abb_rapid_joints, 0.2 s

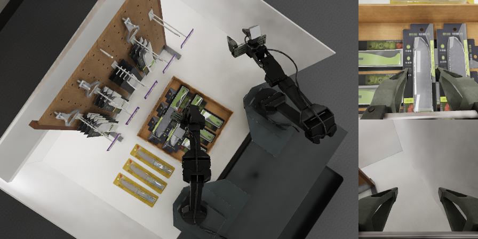R joints -29 -37 60 3 10 3, 288 -433 272, 75 -35 -56, -48 -87 -9, 68. L joints -55 37 6 -163 -73 22, 254 36 58, -1 50 -86, 100 7 2, 53. Camera 251 54 1436, 3 -4 -100, -82 -57 0
T_ROB_R: MoveAbsJ [-29.4,-37.3,60.2,2.5,9.7,2.8], vmax, fine, tool0;
T_ROB_R: g_MoveTo 68.4;
T_ROB_L: MoveAbsJ [-54.5,36.6,6.2,-162.5,-73.5,22.2], vmax, fine, tool0;
T_ROB_L: g_MoveTo 53.2;

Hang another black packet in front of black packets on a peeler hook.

T_ROB_R: g_MoveTo 68.6;
T_ROB_L: MoveAbsJ [-54.6,39.7,5.2,-162.4,-71.5,21.5], vmax, fine, tool0;
T_ROB_L: g_MoveTo 54.1;
